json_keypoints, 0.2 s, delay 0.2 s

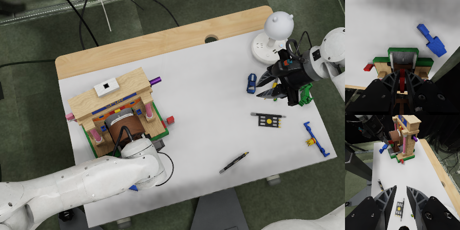R 401 -372 272, 10 59 -80, 98 -17 0, 23. L 367 -5 136, 37 7 -93, -20 98 0, 10. Camera 83 -37 1230, 31 -8 -95, -26 -96 0
{"right": {"points": [388.4, -442.6, 368.3, 379.2, -368.0, 272.3, 421.9, -375.5, 272.1]}, "left": {"points": [322.6, -13.7, 246.9, 363.7, 9.8, 135.6, 369.6, -19.6, 135.6]}}

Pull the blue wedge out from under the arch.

{"right": {"points": [388.3, -442.4, 368.4, 378.8, -367.8, 272.3, 422.3, -375.4, 272.2]}, "left": {"points": [286.8, -39.0, 270.2, 330.7, -25.3, 159.0, 332.3, -45.2, 159.0]}}
